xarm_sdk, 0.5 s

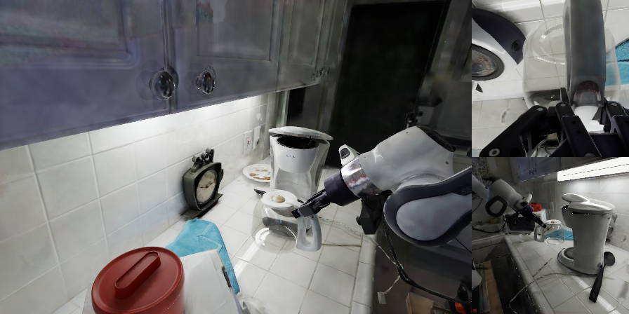R 478 -75 180, 66 -14 -74, 21 98 0, 29. Camera 380 523 550, 41 -84 -36, -89 -46 4
arm.set_servo_cartesian([478.1, -75.3, 180.0, 179.6, 42.4, 167.8])
arm.set_gripper_position(278)

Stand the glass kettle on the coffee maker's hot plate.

arm.set_servo_cartesian([481.5, -80.8, 186.2, 179.9, 43.8, 166.6])
arm.set_gripper_position(3)
